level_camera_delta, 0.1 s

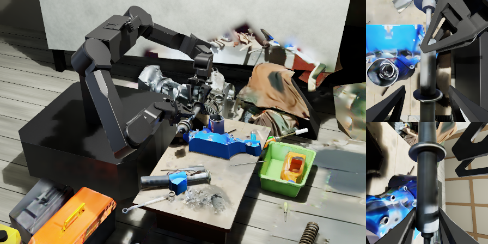R 36 1079 1628, 91 32 27, 36 -93 -12, 30. L 66 1031 1691, -14 91 -40, -94 1 35, 61. Camera 1215, 0 56 83, 100 0 0

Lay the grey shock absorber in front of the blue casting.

R500500500500500500470 L494519489499501502501
